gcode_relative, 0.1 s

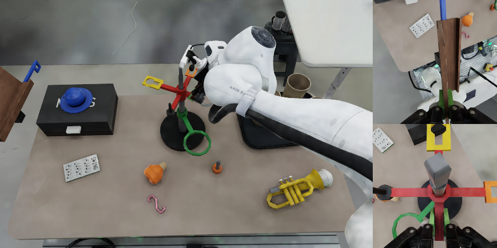R 573 -31 256, 19 47 -86, 93 -38 0, 15. L 435 502 471, -30 -39 -87, -9 -90 44, 6. Camera -1 -8 982, 54 0 -84, -2 -100 -1

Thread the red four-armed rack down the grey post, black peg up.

T1 G91 G1 X-0.6 Y0.1 Z-2.0 A0.0 B0.0 C0.0 S0.0
T2 G91 G1 X0.0 Y0.0 Z0.0 A0.0 B0.0 C0.0 S0.0
